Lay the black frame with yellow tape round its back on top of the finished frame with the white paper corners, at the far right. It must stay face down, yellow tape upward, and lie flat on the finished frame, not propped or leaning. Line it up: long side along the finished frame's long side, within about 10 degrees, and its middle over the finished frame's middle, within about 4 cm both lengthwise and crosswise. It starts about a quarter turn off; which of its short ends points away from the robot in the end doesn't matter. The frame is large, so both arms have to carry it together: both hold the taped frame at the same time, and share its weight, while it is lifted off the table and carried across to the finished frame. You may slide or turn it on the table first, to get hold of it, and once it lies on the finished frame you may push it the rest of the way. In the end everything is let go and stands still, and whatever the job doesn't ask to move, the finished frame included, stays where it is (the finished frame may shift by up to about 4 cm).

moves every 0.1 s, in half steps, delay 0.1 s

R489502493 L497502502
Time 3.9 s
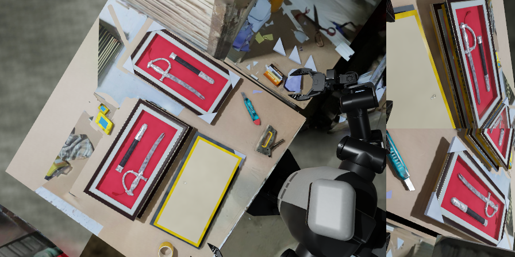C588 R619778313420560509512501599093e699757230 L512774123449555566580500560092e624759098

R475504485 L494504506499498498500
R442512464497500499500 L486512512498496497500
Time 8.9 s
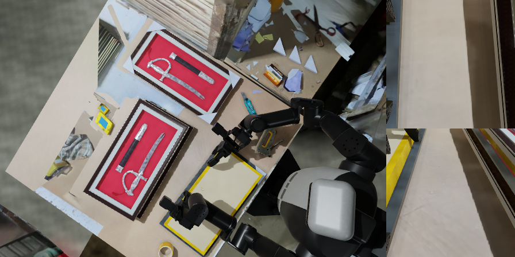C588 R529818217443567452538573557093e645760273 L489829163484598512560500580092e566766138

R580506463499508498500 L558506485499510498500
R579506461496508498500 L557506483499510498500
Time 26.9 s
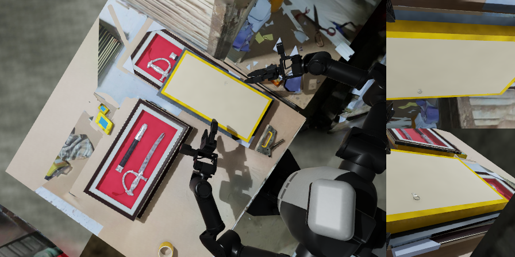C588 R572795324413548491537576553093e692725292 L529792268512555582531419550092e544750136

R551506433525498483500 L489494442
R562520415541500474500 L485492418
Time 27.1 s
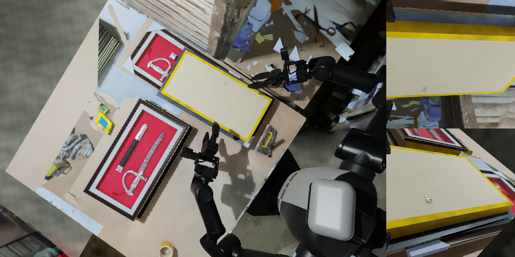C588 R577795317416555497542567561093e701722285 L531789263513555583531419549092e544750129

R567518389545498474500 L479494401
R565516388545498474500 L478498402e516496419
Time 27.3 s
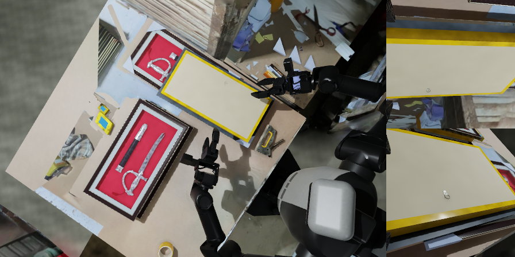C588 R583797309421561504546556569093e707723279 L530787257512555583531419550092e544750124

R564518387544500472500 L478500402e517492421
R561520386543498475500 L477498400
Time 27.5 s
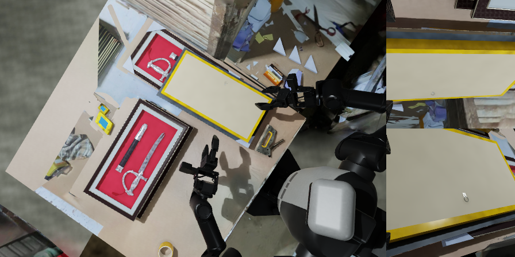C588 R591799296429568519552533579093e715722269 L529786245513555582531419550092e546748114

R556530389539498475500e529506439 L477498400
R549540393534498475500e513520451 L477500400
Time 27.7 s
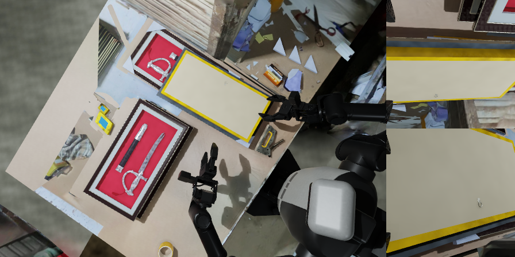C588 R595800288433569527553519582093e718722264 L528785238512555583531419549092e547747108

R520556415523498484500 L478500411
R500574433511498491500 L479502420
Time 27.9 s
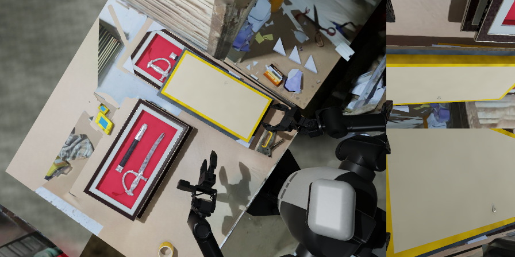C588 R599804279438570535554505584093e718725259 L527784229512555583531419549092e548743100

R494564466506500494500 L486504444
R494546482 L487506461e509490476
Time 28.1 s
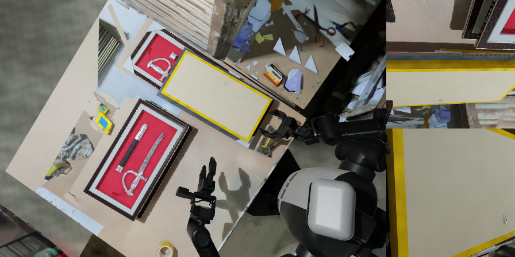C588 R598812272440571537554501584093e716731257 L525783222512555582531419550092e549740095

R497524499 L491506480e507500492
R504514502 L489508488
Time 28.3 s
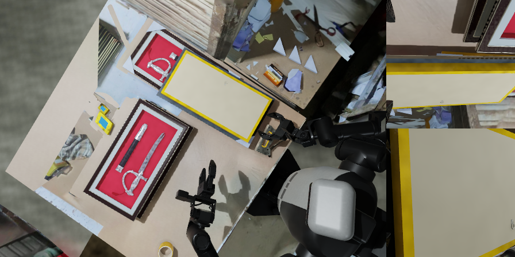C588 R597815271440571537554501584093e715733256 L525783220512555582531419550092e549739093

R506506506 L491508492
R506506506 L491508492
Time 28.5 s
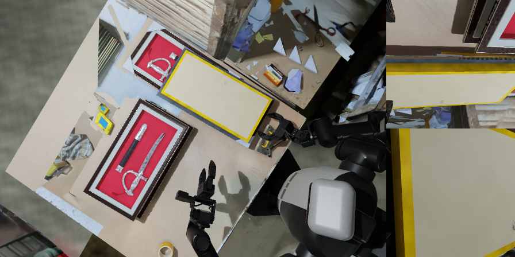C588 R597815271440571538554501584093e715734256 L525783220512555582531419550092e550739093

R506506506 L489508493
R506506506 L492508493
R505504504 L493506495
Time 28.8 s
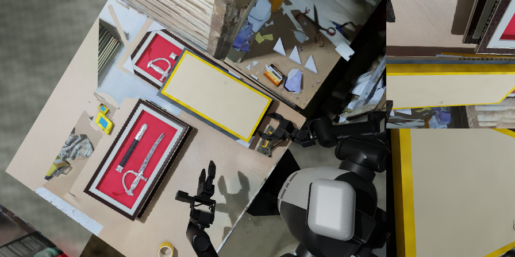C588 R597815271440571538554501584093e715734256 L525783220512556582531419550092e550739093

R504502502 L495504496
L496502498
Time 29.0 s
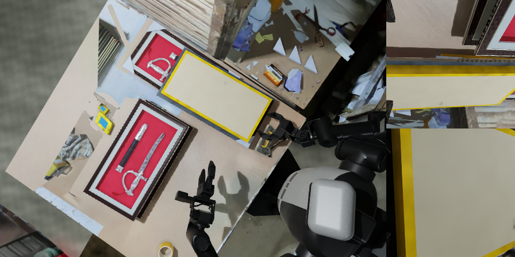C588 R598815272440571538554500584093e715734256 L525784219512556582530419551092e550739093

hold
hold
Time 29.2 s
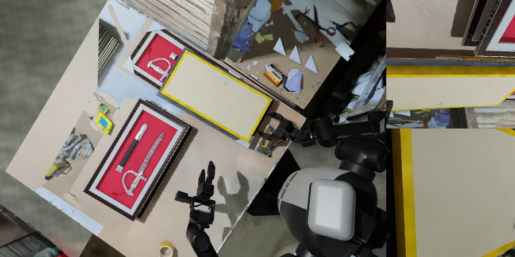C588 R598815272440571538554500584093e715734256 L524784219511556582530419551092e550739093

hold
R493502504500498500500
R486504508500494500500
R467504515
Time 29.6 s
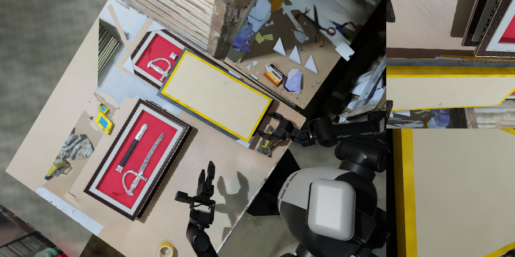C588 R597816272440571537553500585093e714734257 L524784219511556582530419551092e550739093

R455504519500496500500
R437498523499502503500
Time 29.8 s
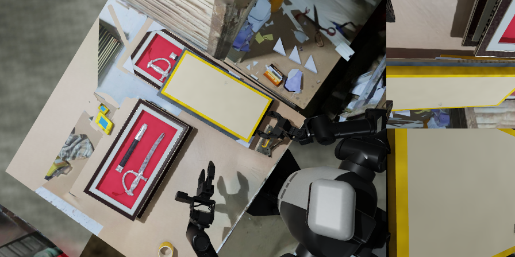C588 R595817273440572536551500586093e712737259 L524784219511556582530419551092e550739093

R421490532502508503500
R412486532503512505500
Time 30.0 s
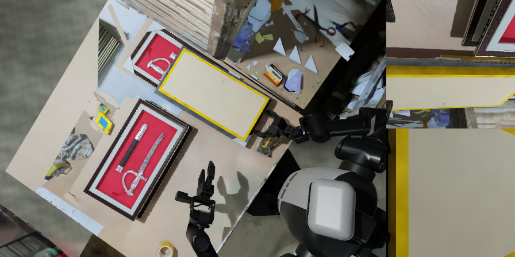C588 R588818276442573537553499585093e706744259 L524784219511556582530419551092e550739093

R410486532501512506500e426576480
R413488534500510504500e424568484
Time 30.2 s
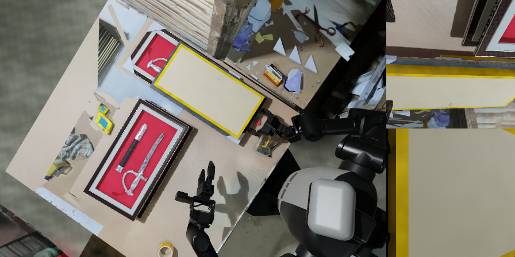C588 R582818278443572539555499583093e701749259 L524784219511556582530419551092e550739093

R415486538500508504500
R420486546501504506500
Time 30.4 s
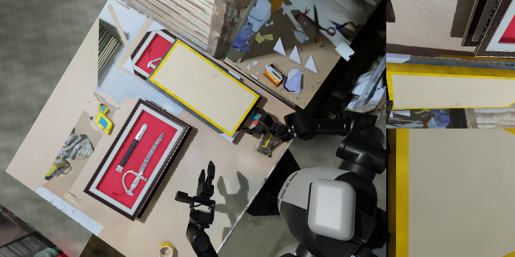C588 R574818281444572540558499582093e693756257 L524784219511556582530419551092e550739093

R425488550
R431490556
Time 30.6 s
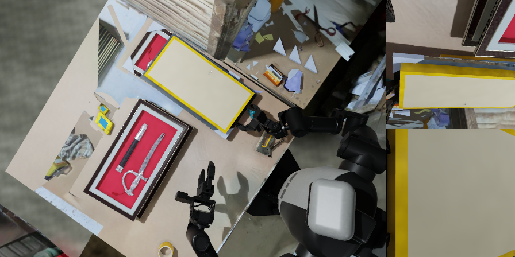C588 R567818285444572541559500581093e686759259 L524784219511556582530419551092e550739093

R433490560501498502500e436518521
R438490564502494503500
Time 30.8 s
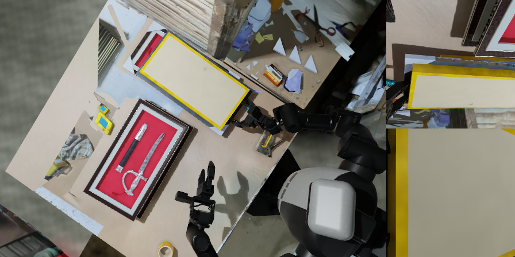C588 R559818291444572540557499582093e679761262 L524784219511556582530419551092e550739093

R439488566502494503500
R446488559
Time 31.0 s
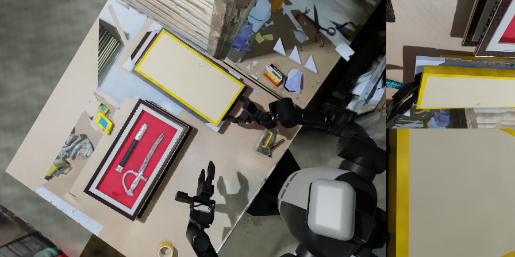C588 R554818297442572539555500583093e673762265 L524784219511556582530419551092e550739093

R446488550
R458490531
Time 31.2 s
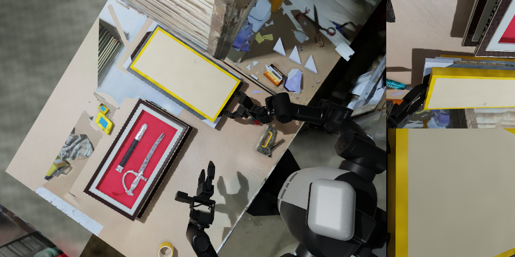C588 R551818301442572539555499583093e670762267 L524784219511556582530419551092e550739093

R468490521
R482494508
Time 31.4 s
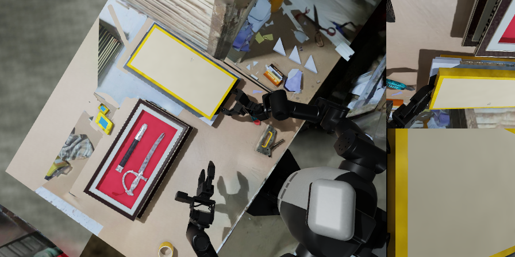C588 R547817304442572539555499583093e666762269 L524784219511556582530419551092e550739093

R490494503
R494494501
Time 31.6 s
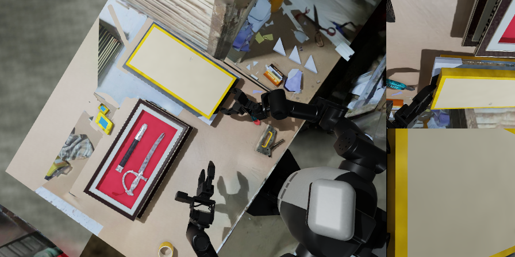C588 R546817305442571539555499583093e665762269 L524784219511556582530419551092e550739093

R494494501
R494494501
R494494501
R496494500
R496494500
R497496499
R497496499
hold
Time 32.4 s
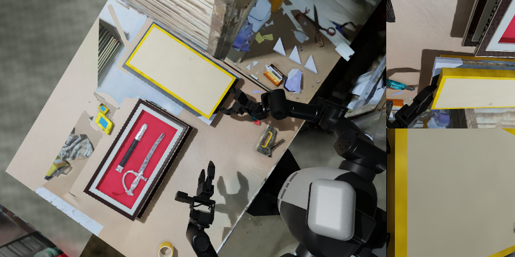C588 R546817305442571539555499583093e665762269 L524784219511556582530419551092e550739093

hold
R511494491
R525488483
R556474465
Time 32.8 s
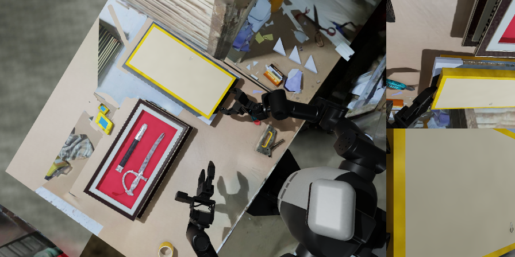C588 R547814304440570540556500583093e668762268 L524784219511556582530419551092e550739093

R579460452
R581446448
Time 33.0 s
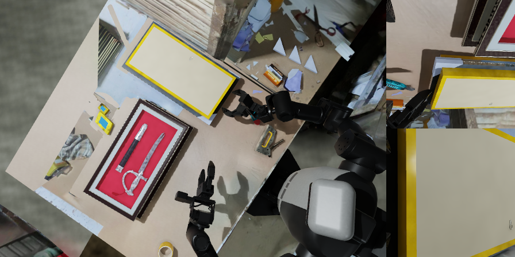C588 R552811300441570540556500583093e672761267 L524784219511556582530419551092e550739093

R580440451
R559454466
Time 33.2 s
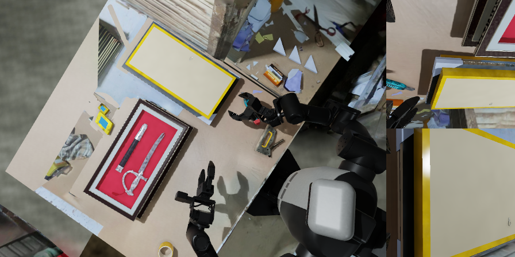C588 R561802294441570539556500583093e680760265 L524784219511556582530419551092e550739093

R541474479e531496477
R522494490e515502482
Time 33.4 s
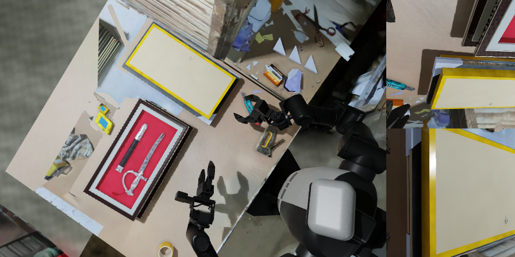C588 R565798292441570540555500583093e683759263 L524784219511556582530419551092e550739093

R510504494
R507508496
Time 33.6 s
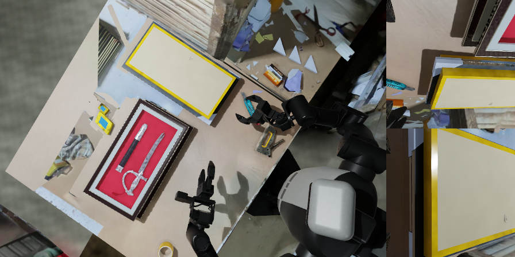C588 R566798292441570540556500583093e684759262 L524784219511556582530419551092e550739093

R507508496
R505508497
R505508497
R503506498
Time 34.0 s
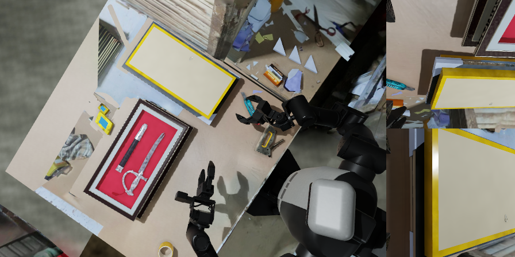C588 R566798292441570540555500583093e684759262 L524784219511556582530419551092e550739093

R503504498
hold
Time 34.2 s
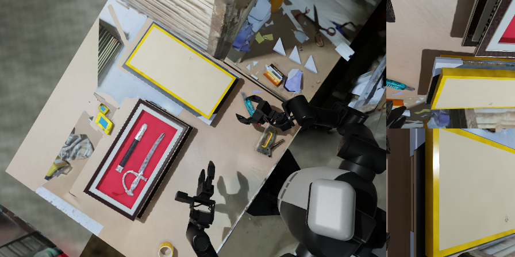C588 R566798292441571540555500583093e684759262 L524784219511556582530419551092e550739093

hold
hold
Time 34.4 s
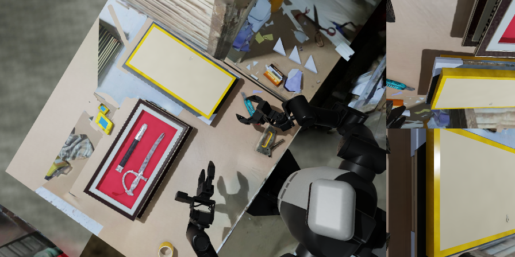C588 R566799291441571539555500583093e684759262 L524784219511556582530419551092e550739093

hold
hold
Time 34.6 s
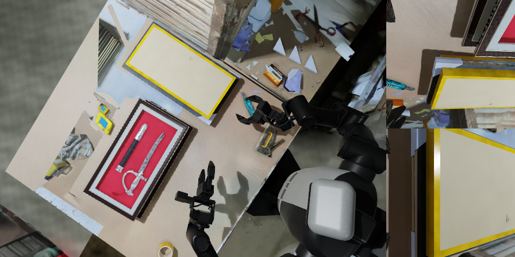C588 R566799291441571539555500583093e684759262 L524784219511556582530419551092e550739093

hold
hold
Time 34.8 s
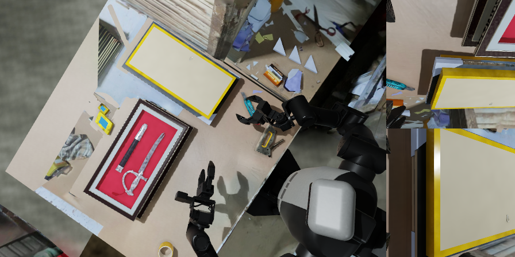C588 R566799291441571539555500583093e684759262 L524784219511556582530419551092e550739093

hold
hold
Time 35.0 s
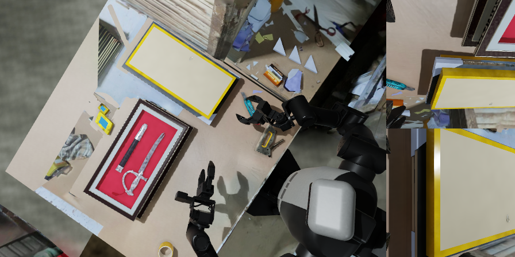C588 R566799291441571539555500583093e684759262 L524784219511556582530419551092e550739093

hold
hold
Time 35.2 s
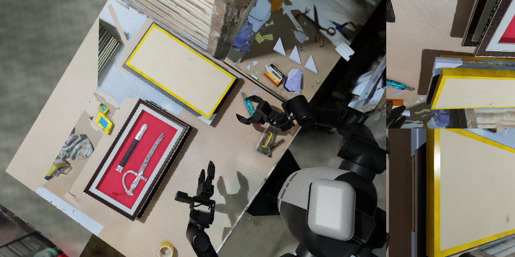C588 R566799291441571539555500583093e684759262 L524784219511556582530419551092e550739093

hold
hold
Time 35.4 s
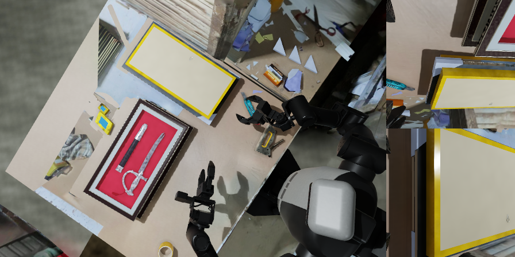C588 R566799291441571539555500583093e684759262 L524784219511556582530419551092e550739093

done
